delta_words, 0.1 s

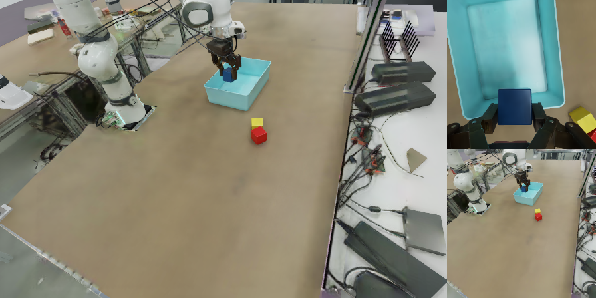R -41 570 950, 3 100 2, 82 -1 -57, 50. Camera 734, -9 75 66, 99 11 0

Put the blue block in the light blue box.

R down 31 away 43 tipnear 1 ccw 6 tipleft 1 close 40
